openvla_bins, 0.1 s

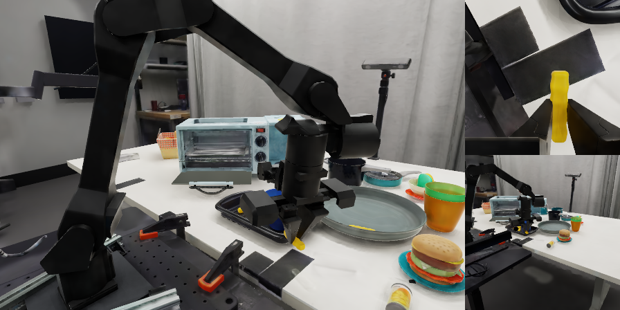R 107 141 458, -2 93 37, 94 -11 32, 8. Camera 332, -3 -97 -26

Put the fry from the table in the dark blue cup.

128 123 127 127 126 127 6
